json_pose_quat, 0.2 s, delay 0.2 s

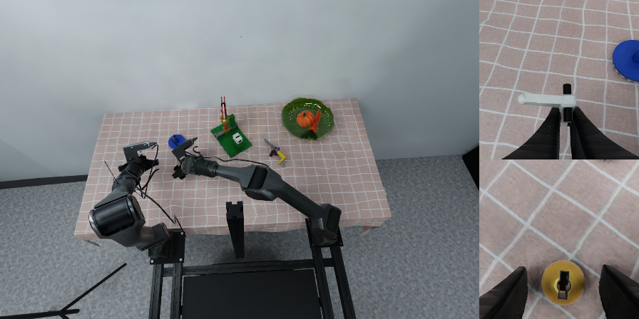R 310 216 20, 39 27 -88, 56 -83 0, 54. L 317 372 111, 72 9 -69, 11 -99 0, 6. Camera -187 8 1011, 46 -2 -89, -8 -100 -2
{"right": {"position": [0.310, 0.216, 0.020], "rotation": [0.071, -0.927, -0.286, -0.233], "gripper": 0.054}, "left": {"position": [0.317, 0.372, 0.111], "rotation": [0.025, -0.917, -0.052, -0.396], "gripper": 0.006}}

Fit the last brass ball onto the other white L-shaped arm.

{"right": {"position": [0.311, 0.216, 0.020], "rotation": [0.072, -0.927, -0.286, -0.233], "gripper": 0.014}, "left": {"rotation": [0.024, -0.916, -0.052, -0.396], "gripper": 0.000}}
